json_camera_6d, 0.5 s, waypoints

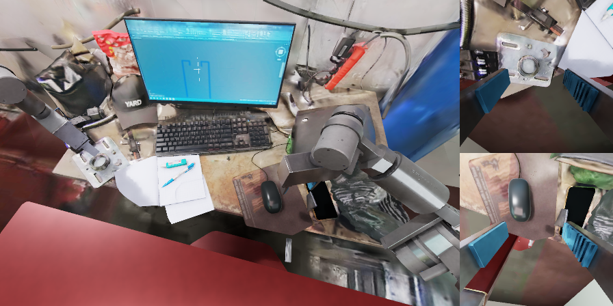R 192 97 622, -1 51 86, 99 -14 10, 73. L -454 -25 688, 5 44 90, 81 51 -30, 74. Base. Head 15 60. Camera 724, 1 -51 -86
{"right": {"position": [0.192, 0.097, 0.622], "rotation": [-0.168, -0.849, 0.501, 0.986, -0.138, 0.097], "gripper": 0.073}, "left": {"position": [-0.454, -0.025, 0.688], "rotation": [0.591, -0.735, 0.331, 0.805, 0.513, -0.298], "gripper": 0.074}, "base": [0.000, 0.000, 0.000], "head": [0.260, 1.049]}

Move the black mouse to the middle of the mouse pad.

{"done": true}
